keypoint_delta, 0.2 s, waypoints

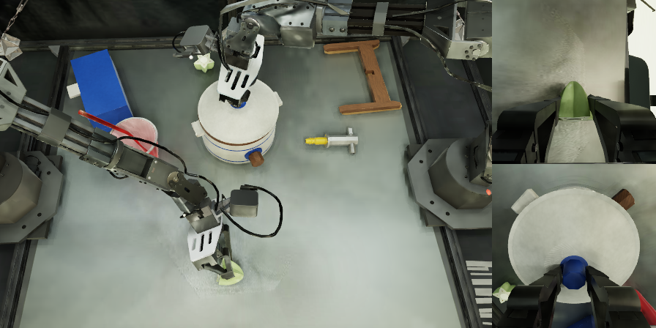R -20 643 469, -16 99 5, -30 0 -95, 24. L -36 745 152, 47 73 -49, 3 -57 -82, 27. Camera 778, 0 90 44, 100 0 0

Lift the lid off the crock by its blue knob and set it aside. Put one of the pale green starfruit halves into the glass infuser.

R500473501489500477504500523 L500500500499515522501485478
